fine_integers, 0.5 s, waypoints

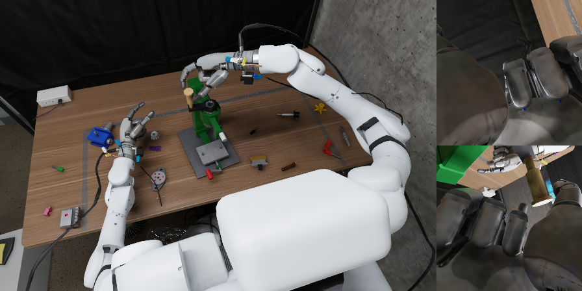R 496 42 391, -23 59 -77, -93 -36 0, 47, tips -66 -135 234, -64 -195 235, -30 -144 134, -9 -147 131, 10 -154 122. L 653 193 167, 36 -93 11, 86 28 -44, 95, tips -74 115 223, -78 229 222, -30 153 127, -9 155 124, 10 161 115. Camera -82 119 993, 52 -14 -84, -27 -96 0
49551,4226,39115,-21791,14935,7779,4679,-6615,-13477,23390,-6425,-19464,23485,-2985,-14434,13403,-907,-14698,13053,1014,-15354,12232,65263,19341,16667,5925,15013,-13258,9499,-7419,11463,22266,-7751,22946,22225,-2993,15326,12725,-909,15501,12370,1018,16096,11539

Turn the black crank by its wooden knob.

49350,4945,38165,-21794,14939,7827,4557,-6630,-13443,23394,-6437,-19494,23487,-2985,-14434,13403,-907,-14698,13053,1014,-15354,12232,65263,19341,16667,5925,15013,-13258,9500,-7419,11463,22266,-7752,22948,22224,-2993,15326,12725,-910,15502,12369,1018,16096,11539
